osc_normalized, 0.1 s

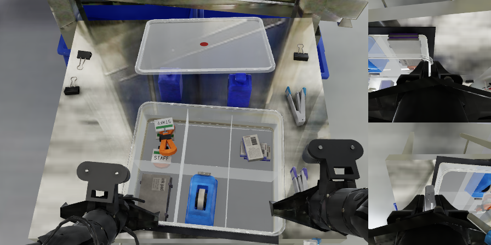R 185 -177 112, 33 14 -93, -6 99 13, 17. L 199 137 66, 57 -4 -82, 7 100 0, 3. Camera 7 -14 705, 49 6 -87, 4 -100 -5

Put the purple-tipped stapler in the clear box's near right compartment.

[0.005, 0.136, 0.001, -0.051, 0.038, -0.010, 0.89, 0.000, 0.000, 0.000, 0.000, 0.000, 0.000, 1.00]
